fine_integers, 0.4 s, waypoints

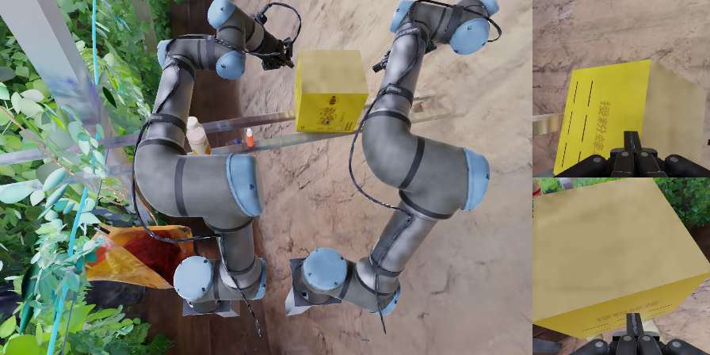R 597 -435 2037, 22 60 -77, 94 -34 0, 0. L 636 -145 2041, 23 -67 -71, 7 -71 70, 1. Camera -164 -15 2672, 50 -3 -87, -7 -100 -1
59664,-43455,203711,-21600,-15069,-7780,24,63555,-14466,204079,23593,1993,2453,67

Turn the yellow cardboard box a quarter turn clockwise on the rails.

59783,-41567,199458,-21593,-15085,-7775,17,63144,-16289,199555,23604,2000,2438,37
